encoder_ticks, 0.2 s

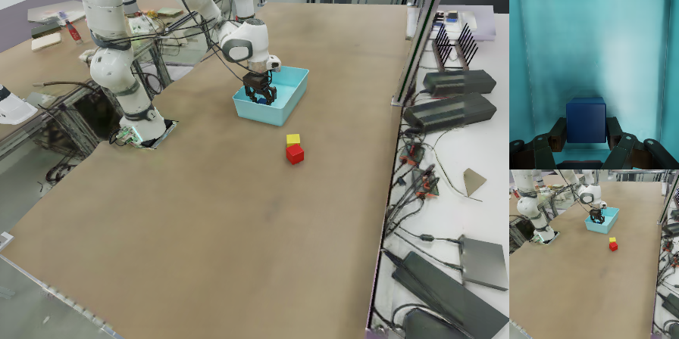R joints 32 20 2 -132 -2 150 -51, 432 287 31, -2 -2 -100, 100 -5 -2, 50. Camera 886 -596 734, -35 56 -75, 90 41 -11
2407,2270,2068,542,2022,3759,1470,50

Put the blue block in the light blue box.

2408,2270,2071,537,2024,3781,1470,64
